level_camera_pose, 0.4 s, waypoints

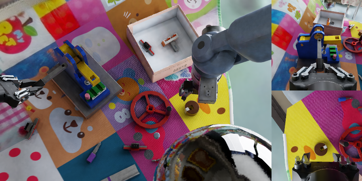R 176 1033 400, 0 100 1, -99 0 11, 61. L -269 934 407, 52 71 47, 67 0 -74, 20. Camera 1113, 0 92 39, 100 0 0
R544758350500600501401500511061 L433733352552571547567500426020

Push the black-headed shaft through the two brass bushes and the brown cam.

R548761353482596477408493539062 L433733352552571547567500426000
